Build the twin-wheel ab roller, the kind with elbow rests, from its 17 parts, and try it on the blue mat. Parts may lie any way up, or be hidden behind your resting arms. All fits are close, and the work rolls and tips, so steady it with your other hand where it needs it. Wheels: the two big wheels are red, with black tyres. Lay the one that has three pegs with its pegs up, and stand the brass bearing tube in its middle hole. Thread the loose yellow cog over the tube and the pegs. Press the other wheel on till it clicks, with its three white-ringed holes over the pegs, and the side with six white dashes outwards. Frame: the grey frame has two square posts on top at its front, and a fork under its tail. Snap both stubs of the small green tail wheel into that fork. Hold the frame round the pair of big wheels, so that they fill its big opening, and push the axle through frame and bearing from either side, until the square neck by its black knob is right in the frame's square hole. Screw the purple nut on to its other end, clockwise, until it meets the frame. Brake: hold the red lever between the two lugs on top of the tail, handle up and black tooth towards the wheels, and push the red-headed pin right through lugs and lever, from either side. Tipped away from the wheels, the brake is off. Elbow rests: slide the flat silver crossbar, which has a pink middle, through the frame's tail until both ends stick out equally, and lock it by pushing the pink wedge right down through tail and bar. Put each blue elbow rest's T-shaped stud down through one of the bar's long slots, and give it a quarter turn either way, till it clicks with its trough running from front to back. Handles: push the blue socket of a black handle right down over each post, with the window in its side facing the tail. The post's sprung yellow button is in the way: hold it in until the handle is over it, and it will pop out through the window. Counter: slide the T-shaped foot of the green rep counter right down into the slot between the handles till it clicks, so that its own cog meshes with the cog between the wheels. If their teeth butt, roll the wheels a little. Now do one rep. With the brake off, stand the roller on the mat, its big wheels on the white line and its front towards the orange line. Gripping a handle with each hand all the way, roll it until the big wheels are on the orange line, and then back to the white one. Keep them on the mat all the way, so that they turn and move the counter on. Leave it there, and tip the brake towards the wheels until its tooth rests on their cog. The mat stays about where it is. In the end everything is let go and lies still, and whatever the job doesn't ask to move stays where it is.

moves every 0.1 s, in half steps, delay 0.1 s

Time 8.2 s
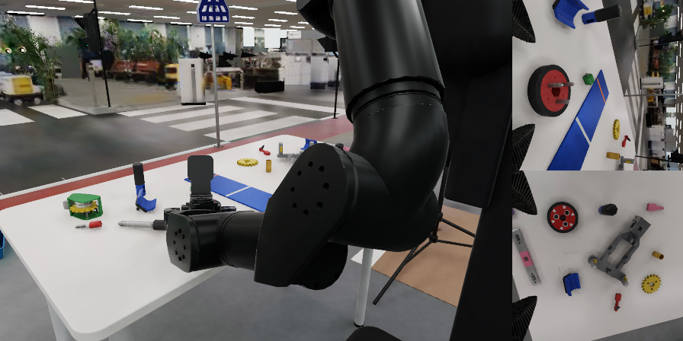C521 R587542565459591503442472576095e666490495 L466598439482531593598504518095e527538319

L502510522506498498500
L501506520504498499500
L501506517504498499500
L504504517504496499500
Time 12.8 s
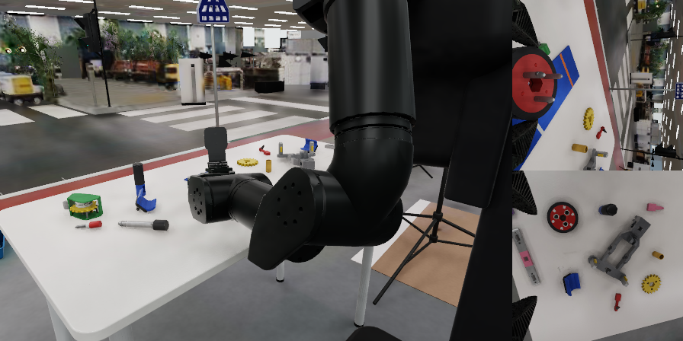C521 R587542565459591503442472576095e666490495 L474587468486526596599499514085e525546333

L525484547503506500490
L523494545503506500490
L528508552500506500490
L533508558501508502490
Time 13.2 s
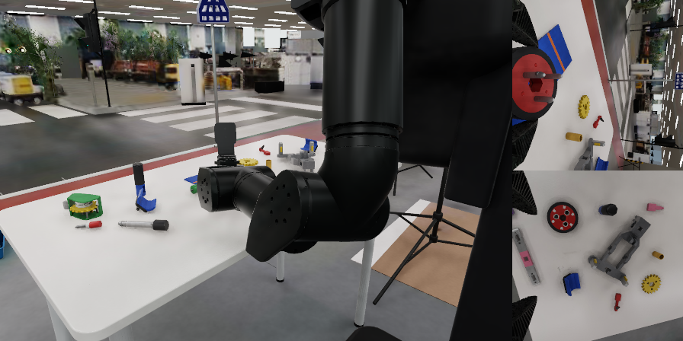C521 R587542565459591503442472576095e666490495 L481587478491525596600499509085e523548339

L525504547501506502490e478506530
L512514528e477502519
L507522515501504502490
L505526509
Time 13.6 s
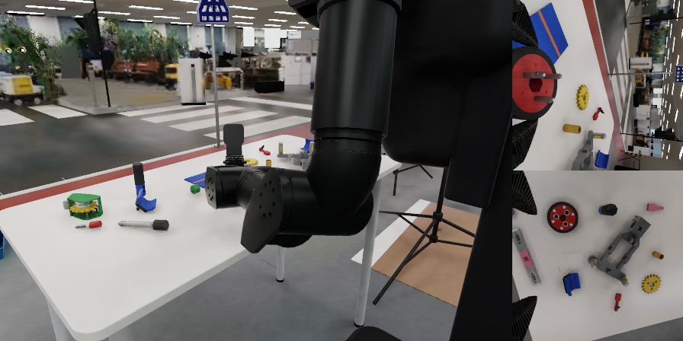C521 R587542565459591503442472576095e666490495 L485590485495525597600499506085e521550345

L502520509
L502512509501502502490
L501510507e481498505
L499510506e478498505
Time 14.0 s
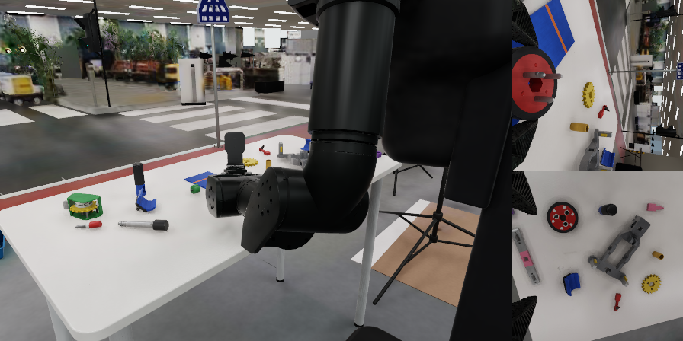C521 R587542565459591503442472576095e666490495 L486594486496525597600499505085e520550347

L501510504498502501490
L502510506
L499504506
L498500504
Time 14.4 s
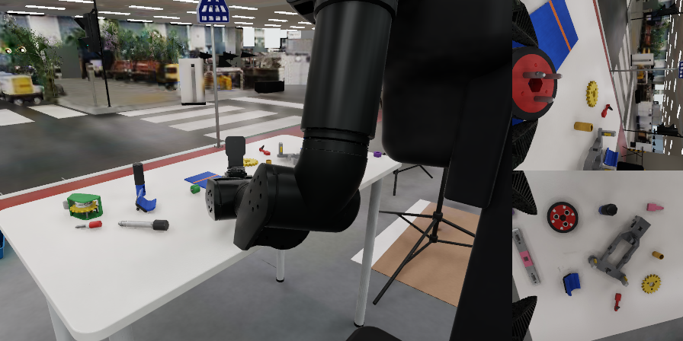C521 R587542565459591503442472576095e666490495 L487597487496526597600499504085e518550348

L497496502
L497494502
L497494502
L497494502
L498496501
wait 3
L498506501
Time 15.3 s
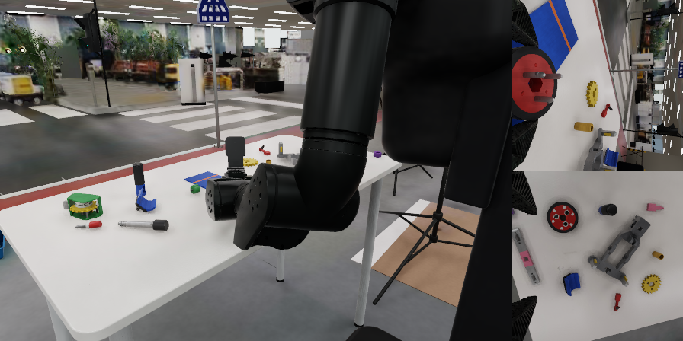C521 R587542565459591503442472576095e666490495 L487597487496525597600499504085e518550348

L500512500
L500518497
L502518499
L502518499e487498503
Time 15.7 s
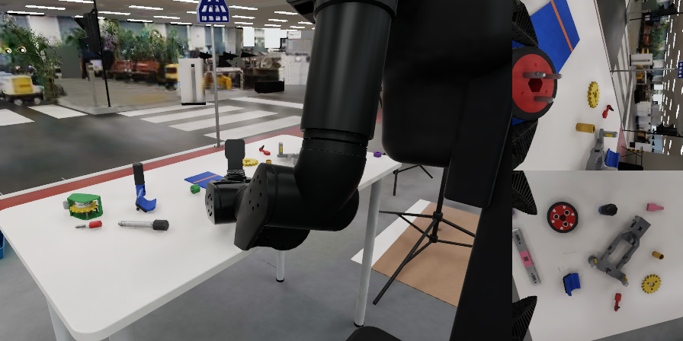C521 R587542565459591503442472576095e666490495 L486599487496525597600500504085e518550349

L503518500e484498502
L502514499
L502508499
hold
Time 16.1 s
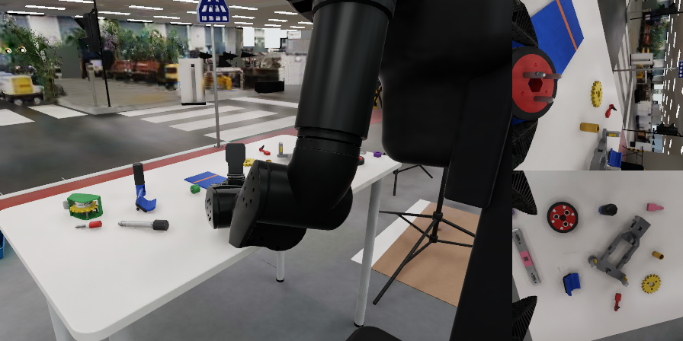C521 R587542565459591503442472576095e666490495 L487601487496525597600500504085e516550350

L500504497
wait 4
L500500500500500500514
L500498500500500500509
L500500500500500500507
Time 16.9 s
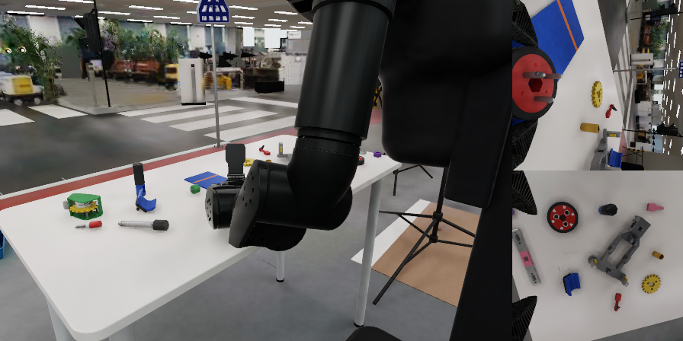C521 R587542565459591503442472576095e666490495 L487601487496525597600500504087e516550350

hold
L503492472500502500500
L504484443499504498500
L503484433497504500500
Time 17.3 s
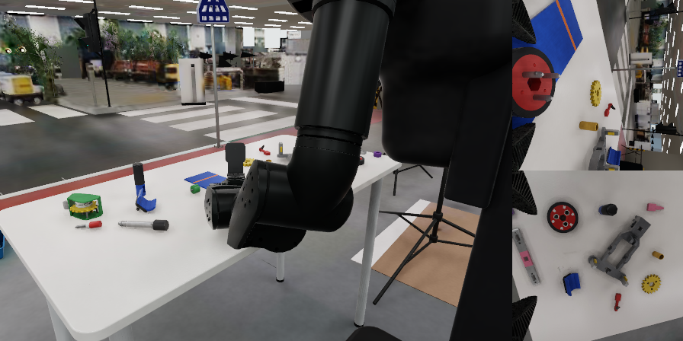C521 R587542565459591503442472576095e666490495 L487600484497525597600499503093e515549347

L522470485494512499500
L542456533493522498500
L540448563494522499460
L528460567494520502460
